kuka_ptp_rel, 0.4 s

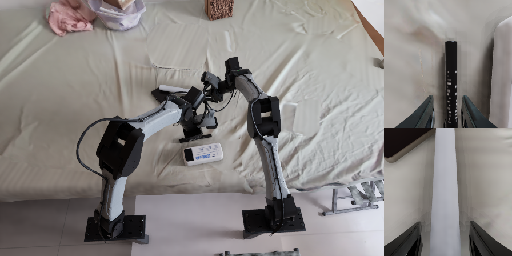R joints 8 157 136 -45 -47 -58, 564 -74 17, 17 76 -63, 97 -22 -1, 48. L joints -38 121 93 -47 10 42, 343 -27 47, 8 -29 -95, -99 -15 -4, 29. Camera -116 -9 889, 50 0 -87, -4 -100 -3

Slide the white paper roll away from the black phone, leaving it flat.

R: PTP_REL {A1 0.00, A2 1.11, A3 1.47, A4 -1.30, A5 -0.08, A6 -0.57}
R: GRIP(47.8)
L: GRIP(28.8)
